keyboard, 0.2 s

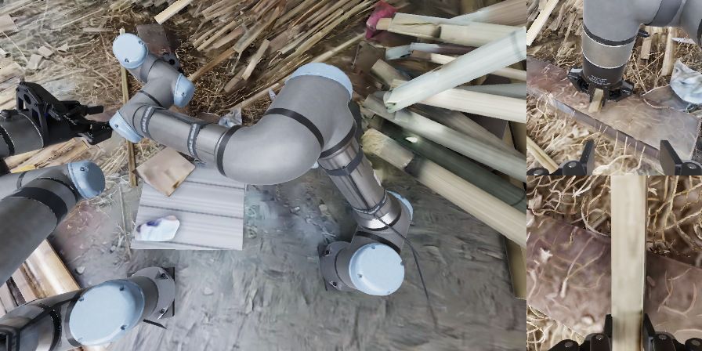R -327 689 566, -11 93 35, 63 34 -70, 28. L -391 525 355, 41 61 68, 79 14 -60, 60. Camera 765, 6 94 34, 100 -7 0

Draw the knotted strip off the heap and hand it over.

R> d1 r6 s2 z27 L> x1
